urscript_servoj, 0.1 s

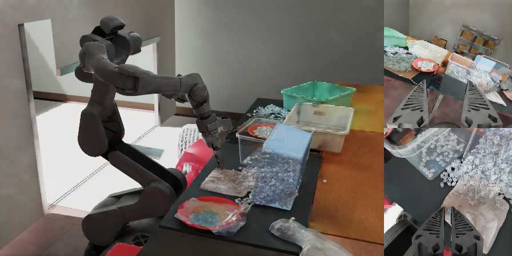R joints 13 -45 -95 -97 117 -57 -35, 550 -97 41, 26 18 -95, 56 -83 0, 19. L joints 141 -17 -9 -167 -18 31 -12, 359 247 179, 94 -3 -35, 10 -94 33, 119. Camera 1012 -1729 827, -32 88 -34, 94 34 0
servoj([0.2220, -0.7860, -1.6538, -1.6854, 2.0419, -0.9977, -0.6050]) # right
rq_move(214) # right
servoj([2.4546, -0.2994, -0.1581, -2.9135, -0.3112, 0.5374, -0.2106]) # left
rq_move(3) # left

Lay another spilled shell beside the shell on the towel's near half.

servoj([0.2164, -0.7740, -1.6297, -1.6794, 1.8762, -0.9830, -0.4433]) # right
rq_move(213) # right
